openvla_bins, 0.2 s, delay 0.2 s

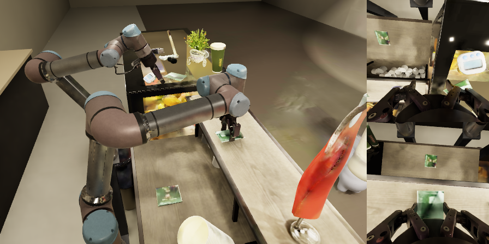R 197 58 1105, -1 82 57, -30 -55 78, 75. L -117 -232 1358, 44 65 62, -28 -55 79, 88. Camera 1019, 1 -82 -58

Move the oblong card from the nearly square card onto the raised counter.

127 128 128 128 128 128 99 128 128 128 128 128 128 255
